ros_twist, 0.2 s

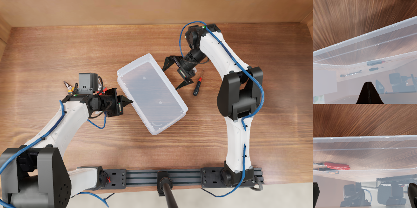R 390 -36 101, -31 62 -72, -84 -53 -9, 95. L 292 131 102, 24 -69 -69, 97 10 23, 0. Camera 62 30 788, 31 -1 -95, -2 -100 0

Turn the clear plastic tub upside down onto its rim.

right_twist: {linear: {x: 0.021, y: -0.029, z: -0.072}, angular: {x: -0.21, y: 0.06, z: 0.04}}
right_gripper: {position: 0.095}
left_twist: {linear: {x: -0.031, y: 0.014, z: -0.077}, angular: {x: 0.10, y: 0.29, z: 0.11}}
left_gripper: {position: 0.000}
